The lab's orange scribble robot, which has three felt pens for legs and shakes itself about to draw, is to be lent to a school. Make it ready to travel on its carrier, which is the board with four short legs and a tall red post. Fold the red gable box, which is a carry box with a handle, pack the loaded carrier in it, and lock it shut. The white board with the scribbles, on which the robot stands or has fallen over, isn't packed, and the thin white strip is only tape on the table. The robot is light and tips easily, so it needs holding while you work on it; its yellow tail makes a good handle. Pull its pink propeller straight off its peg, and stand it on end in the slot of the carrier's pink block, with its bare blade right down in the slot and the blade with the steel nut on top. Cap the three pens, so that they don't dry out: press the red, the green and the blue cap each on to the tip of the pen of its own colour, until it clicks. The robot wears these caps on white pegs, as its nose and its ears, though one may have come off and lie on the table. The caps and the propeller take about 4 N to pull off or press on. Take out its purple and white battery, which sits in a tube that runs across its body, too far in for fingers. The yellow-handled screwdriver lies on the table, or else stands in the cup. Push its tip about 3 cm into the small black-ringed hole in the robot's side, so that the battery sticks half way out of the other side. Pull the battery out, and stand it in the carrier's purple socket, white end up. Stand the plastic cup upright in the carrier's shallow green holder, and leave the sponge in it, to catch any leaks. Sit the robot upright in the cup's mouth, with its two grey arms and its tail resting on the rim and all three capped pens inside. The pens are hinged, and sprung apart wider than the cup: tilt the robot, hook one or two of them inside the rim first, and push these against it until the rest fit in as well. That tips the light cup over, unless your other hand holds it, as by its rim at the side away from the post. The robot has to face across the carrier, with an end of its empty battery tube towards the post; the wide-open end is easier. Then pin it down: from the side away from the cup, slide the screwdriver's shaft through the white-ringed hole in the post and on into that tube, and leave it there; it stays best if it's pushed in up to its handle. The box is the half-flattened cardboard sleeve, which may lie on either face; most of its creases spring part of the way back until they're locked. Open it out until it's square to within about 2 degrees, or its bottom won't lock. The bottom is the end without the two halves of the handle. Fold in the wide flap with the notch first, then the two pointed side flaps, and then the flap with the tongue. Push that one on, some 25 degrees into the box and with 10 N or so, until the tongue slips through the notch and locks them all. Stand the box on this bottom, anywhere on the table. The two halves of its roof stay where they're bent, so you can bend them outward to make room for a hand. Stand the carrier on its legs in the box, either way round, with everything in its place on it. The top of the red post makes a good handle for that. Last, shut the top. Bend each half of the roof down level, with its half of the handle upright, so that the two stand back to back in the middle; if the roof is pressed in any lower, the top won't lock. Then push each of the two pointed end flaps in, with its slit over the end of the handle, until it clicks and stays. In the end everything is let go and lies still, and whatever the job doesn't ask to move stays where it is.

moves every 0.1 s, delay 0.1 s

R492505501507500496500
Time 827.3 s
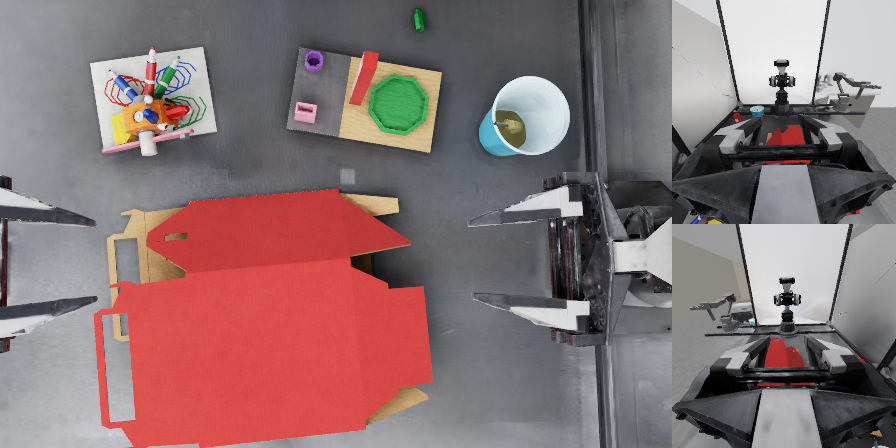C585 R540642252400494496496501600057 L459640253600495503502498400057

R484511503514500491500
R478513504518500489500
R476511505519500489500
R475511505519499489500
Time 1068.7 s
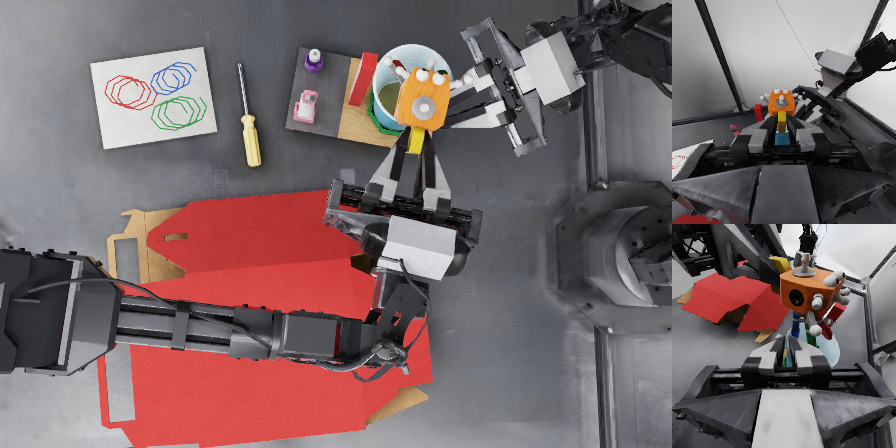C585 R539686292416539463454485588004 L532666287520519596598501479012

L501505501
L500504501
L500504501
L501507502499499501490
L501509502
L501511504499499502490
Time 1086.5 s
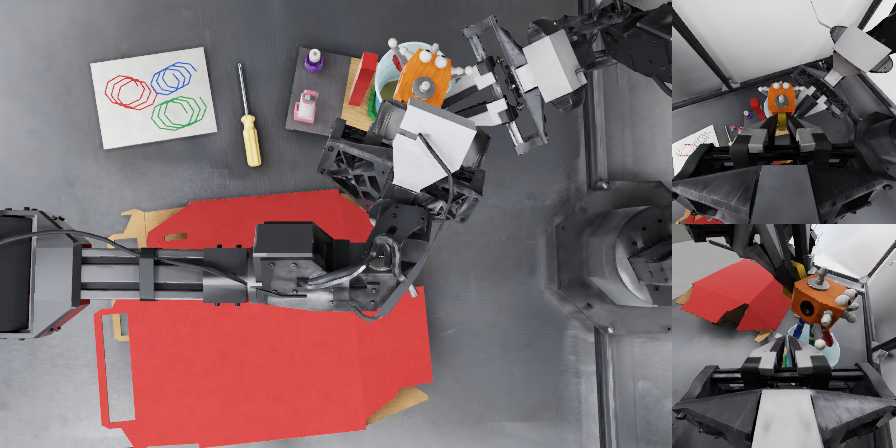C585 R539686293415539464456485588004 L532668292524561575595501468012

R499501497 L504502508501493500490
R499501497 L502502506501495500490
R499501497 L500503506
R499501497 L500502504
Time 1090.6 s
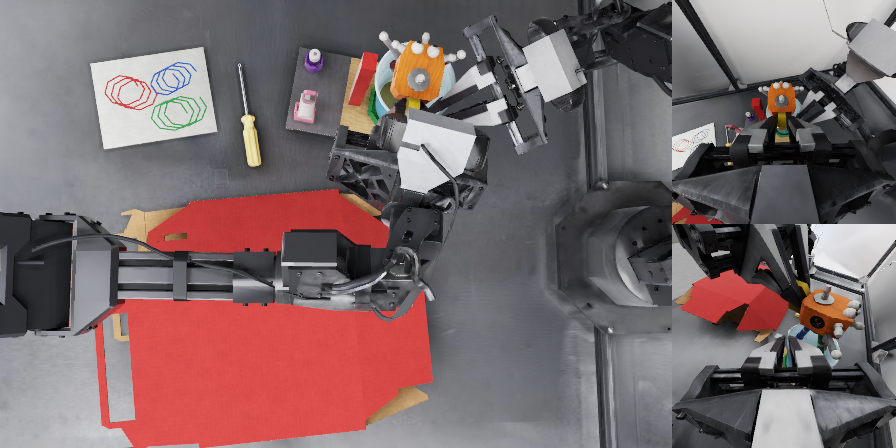C585 R539686293415539464456485588004 L532672296516555582598502480012

R499500497 L502507498
R499501497 L502509498
R499501497 L502509497
R499501497 L502507497
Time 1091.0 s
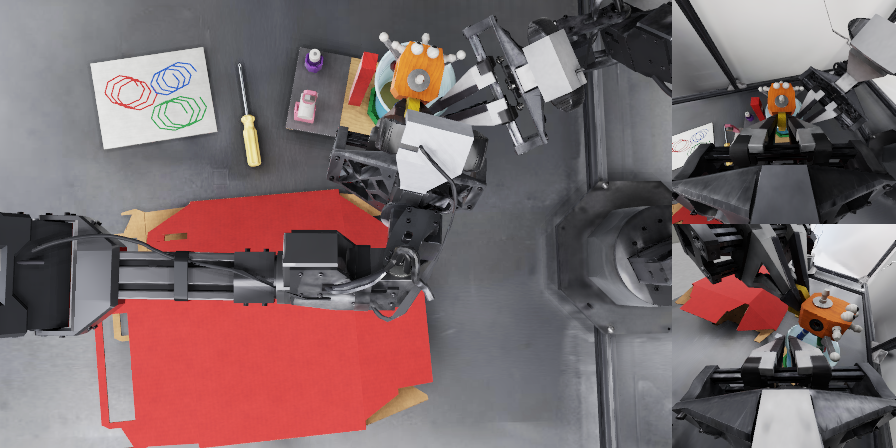C585 R539686293415539464456485588004 L532673296516554582598501480012

R499501497 L501505497
R499501497 L501505497
R499501497 L501505497
R499501497 L501504497
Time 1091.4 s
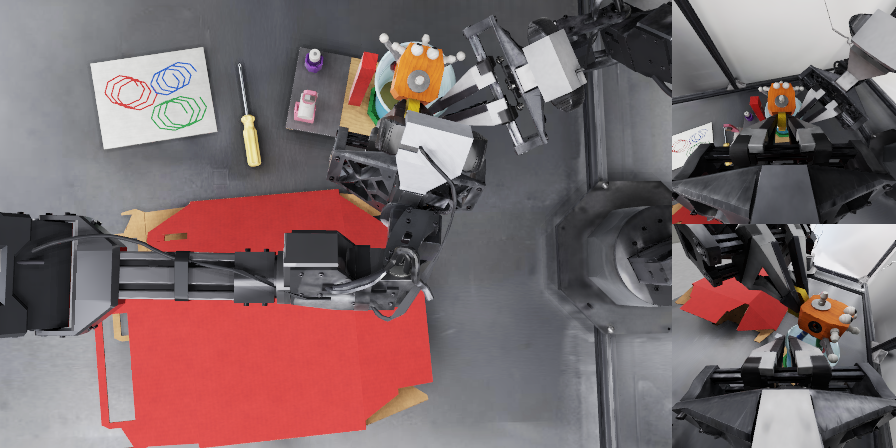C585 R539686293415539464456485588004 L532673296516554582598501479012

R499501497 L501504497
R499501497 L501503497
R499500497 L500502499
R499501497 L501501498
R499501497
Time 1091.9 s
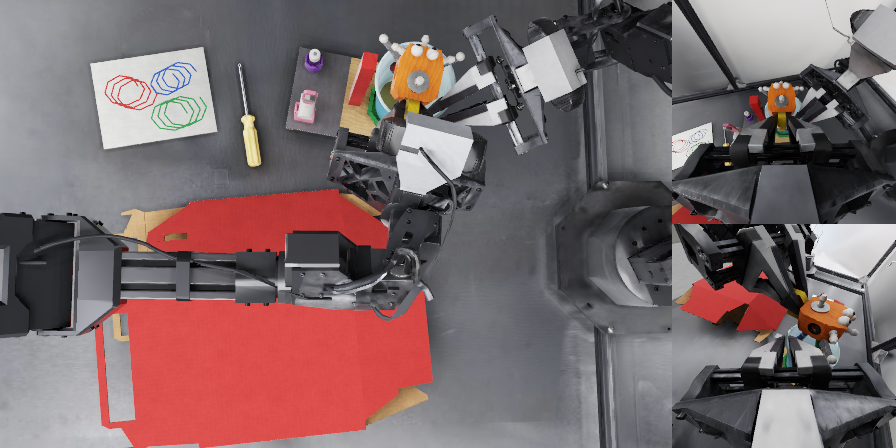C585 R539686293415539464456485588004 L532674296516554583598502480012

R499501497
R499501497
R499501497 L501498499
R499501497
R499501497
R499501497
R499501497
R499501497 L500498499
R499501497
R499501497
R499501497
R499501497
R499501497
R499501497
R499501497
R499501497 L500498500
R499501497 L500498500
R499501497 L500498500
R499501497
R499501497 L501500502499500500490
R499501497 L502502504497499500490
R499501497 L502503504497499500490
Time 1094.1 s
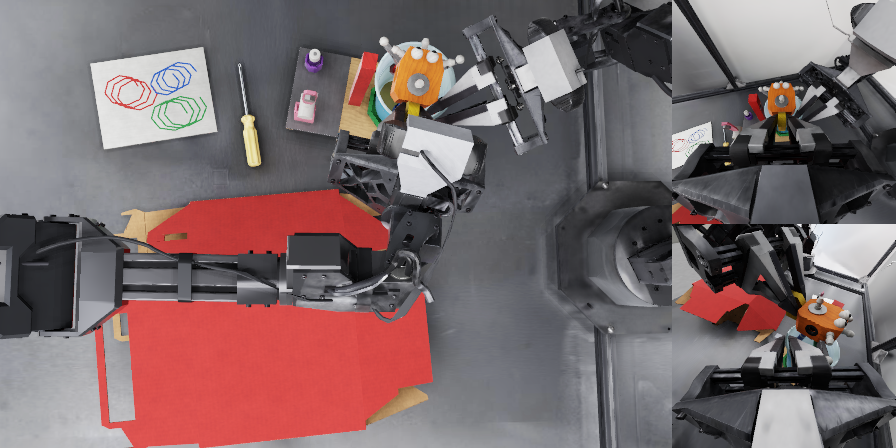C585 R539686293415539464456485588004 L533675295516555582598502479012

R499501497 L502507506497500501490
R499500497 L502509509496500502490
R499501497 L502511511496500502490
R499501497 L501511513496500501490
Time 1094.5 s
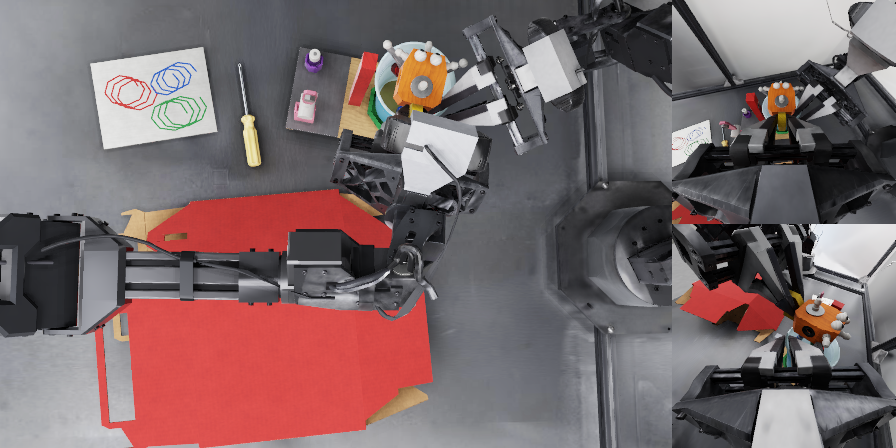C585 R539686293415539464456485588004 L533675295517558580598502478012

R499501497 L501511512497500501490
R499501497 L501511511497500501490
R499501497 L500512508497500502490
R499501497 L500512507497500502490
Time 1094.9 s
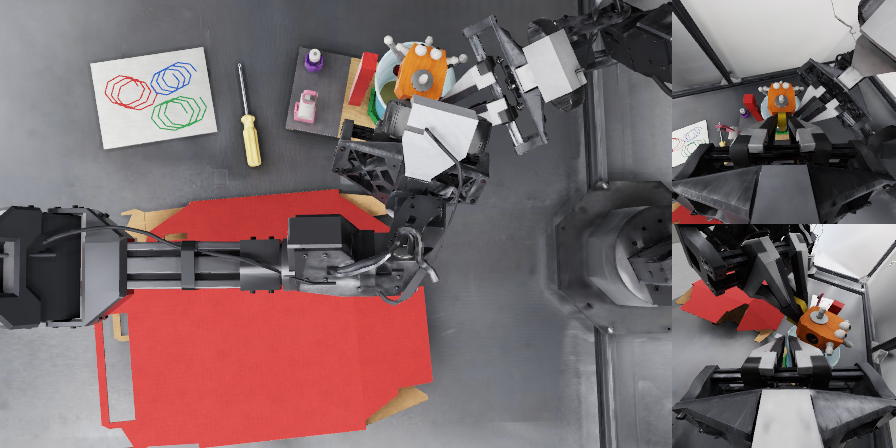C585 R539686293415539464456485588004 L534677297517560578598501478012

R499501498 L500513506497500502490
R499501497 L500512506497500502490
R499501497 L500511505
R499501497 L500510505
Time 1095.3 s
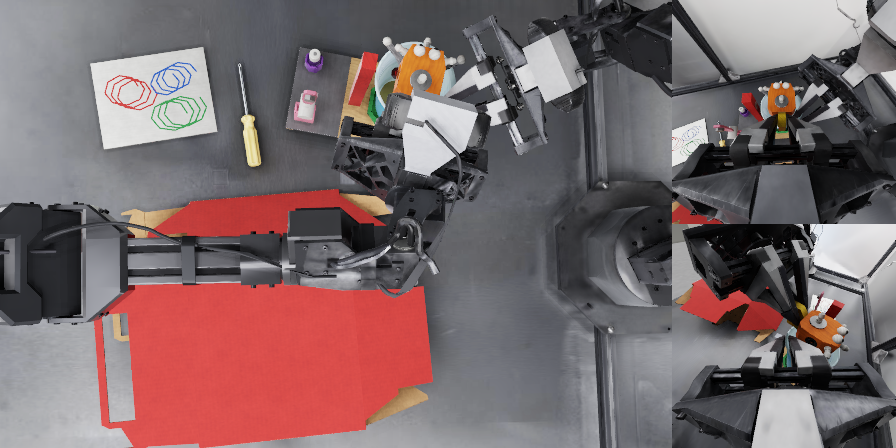C585 R539686293415539464456485588004 L534678297517563576597501478012

R499501497 L500508505
R499501497 L500507506
R499501497 L500507506
R499501497 L500507506
R499501497 L500507505
R499501497 L500507505
R499500497 L500505505
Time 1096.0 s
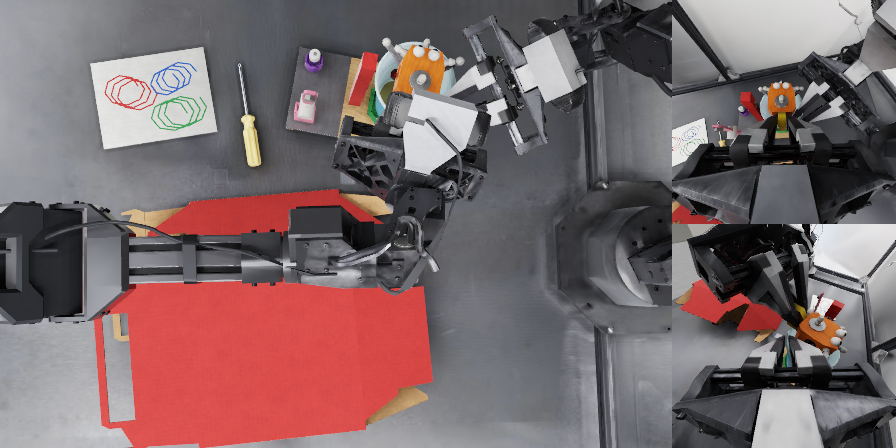C585 R539686293415539464456485588004 L534679297517563575597501477012

R499501497 L500504504
R499501497 L500504504
R499501497 L500503504
R499501497 L499503504
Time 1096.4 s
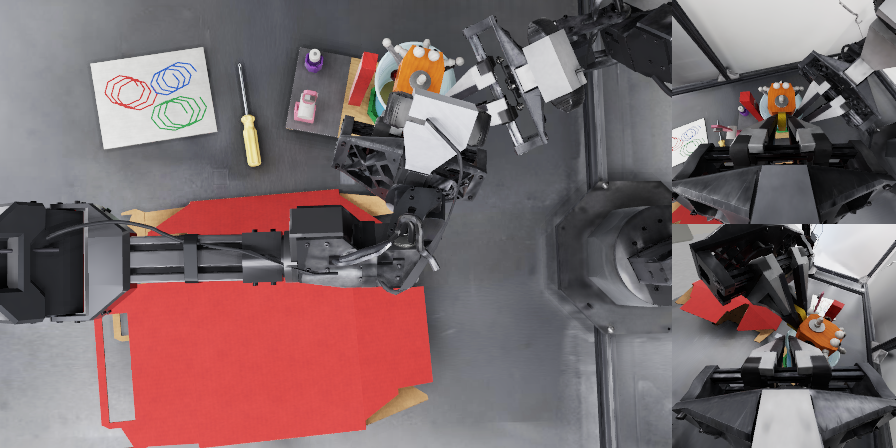C585 R539686293415539464456485588004 L534680297517564575597502477012

R499501497 L500502504
R499501497 L499503504
R499501497 L500502504
R499501497 L499502504
R499501497 L499503504
R499501497 L500502504
R499501497 L499502504
R499501497 L499503504
R499501497 L500502504
R499501497 L499502504
R499501497 L499503504
R499501498 L500502504
R499501497 L499502504
R499501497 L499503504
R499501497 L500502504
R499501497 L499502504
R499501497 L499504505
R499501497 L499504505500498500490
R499501497 L499504505
R499501497 L499504505
R499501497 L500503505
R499501497 L500502505
R499501497 L499501504
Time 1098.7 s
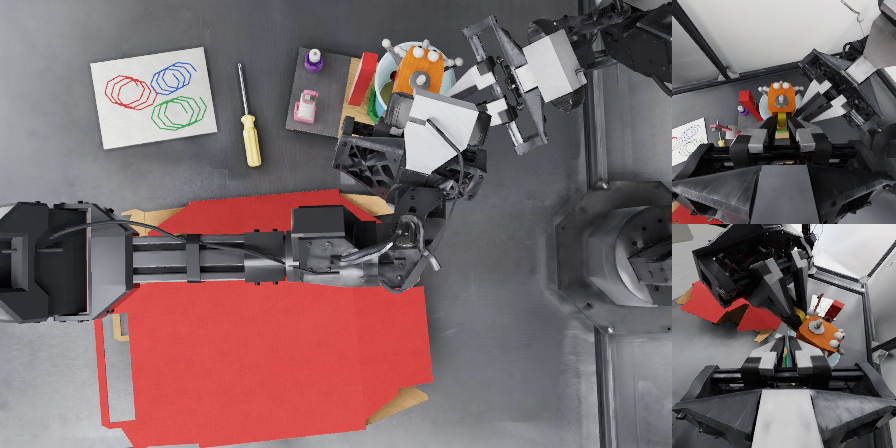C585 R539686293415539464456485588004 L534681297516564575597502478012

R499501497 L499501505
R499501497 L499501505
R499501497 L499501504
R499501497 L499501505
R499501497 L499501505
R499501497 L499501505
R499501497 L499501504
R499501497 L499501505
R499501497 L499502505
R499501497 L499501505
R499501497 L499501504
R499501497 L499501505
R499501497 L499501505
R499501497 L499501505
R499501497 L499501505
R499501497 L499501505
R499501497 L499501505
R499501497 L499501505
R499501497 L499501505
R499501497 L499501505
R499501497 L499501504
R499501497 L499501504
R499501497 L499501503
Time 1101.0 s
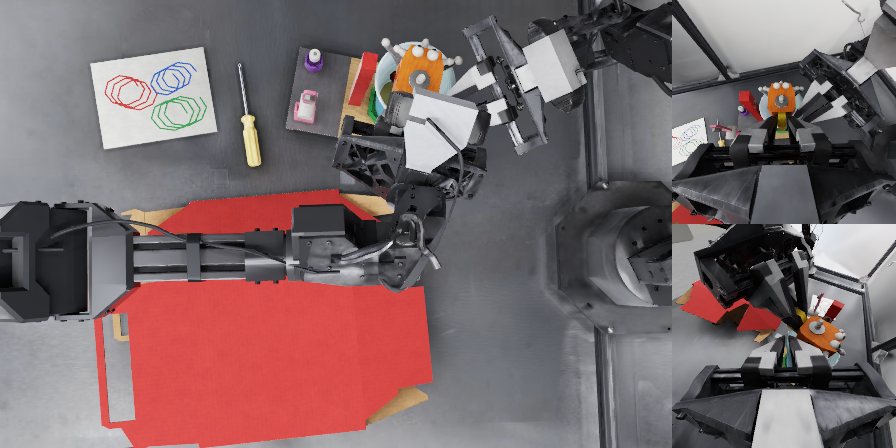C585 R539686293415539464456485588004 L534681298516564576598502478012

R499501497 L500501502
R499501497 L500501502
R499501497
R499501497
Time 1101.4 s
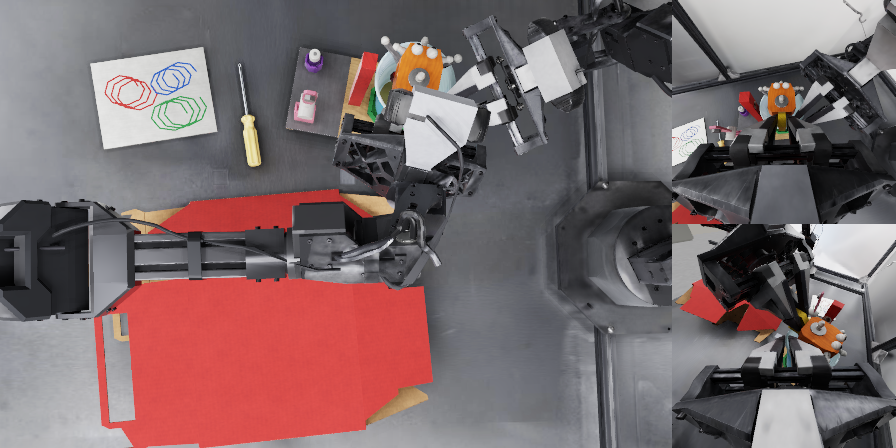C585 R539686293415539464456485588004 L534681298515564576598502478012

R499501497
R499501498500499499514
R500501498
R500501499500500500500
R500500501500501501495
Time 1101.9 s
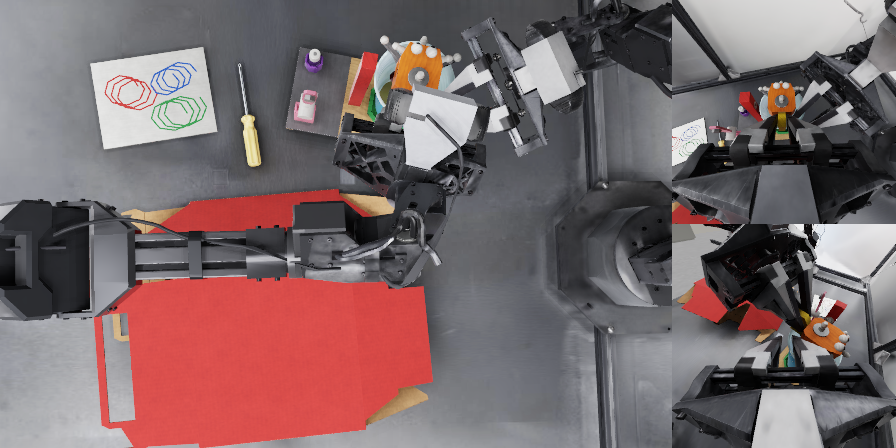C585 R539687292416540463454485588016 L534681299515564576598502479012

R500500502500501501494
hold
R503497501
R506495502
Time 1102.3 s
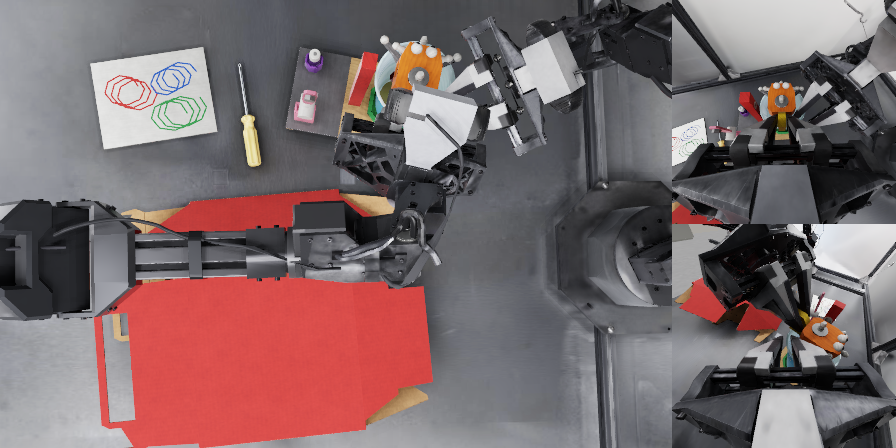C585 R539686292416539464455485588011 L534681299515564576598502479012

R510491504
R512488506
R518484508
R522480509
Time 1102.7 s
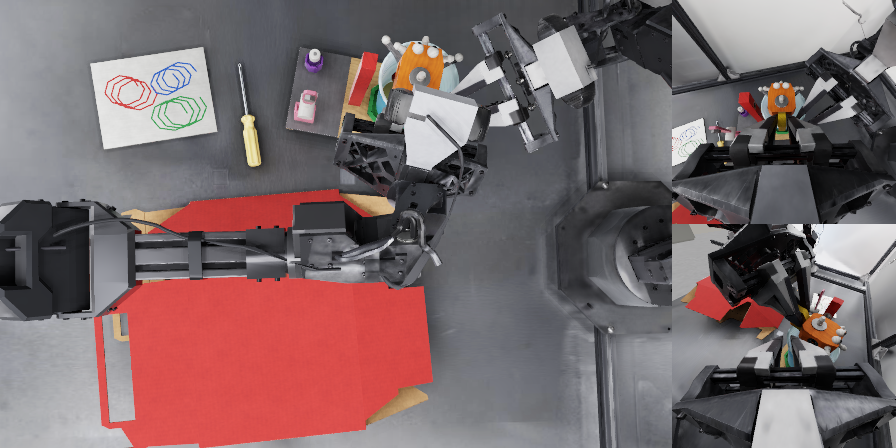C585 R543685293416540463455487588011 L534681298516563576598502478012

R523478511 L499501501500500500509
R522478512
R521478511502500502508 L499501500500500501514
R521479512502500501508 L499500500500500500514
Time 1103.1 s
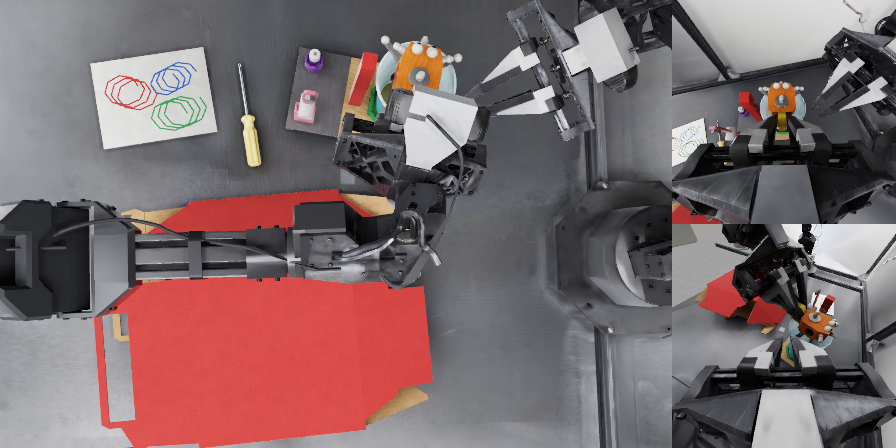C585 R550681295416540463455487588011 L534681299515563576598502479012

R513484509502500501505 L500499499500500500508
R506488506 L500500498
R500492504 L498491489
R499492504502500502500 L497483480
